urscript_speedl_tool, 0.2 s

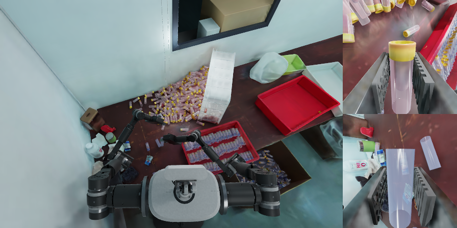R -83 1327 536, -78 60 18, 61 79 2, 26. L -80 1318 682, 68 73 4, 69 -63 -35, 21. Camera 1462, -1 86 51, 100 1 0

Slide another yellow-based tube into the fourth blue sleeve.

speedl(in_tool([0.086, -0.013, -0.025, 0.60, 0.11, 0.21]), a=5) # right
rq_move(186) # right
speedl(in_tool([-0.069, 0.078, 0.013, -0.41, 0.10, 0.09]), a=5) # left
rq_move(200) # left
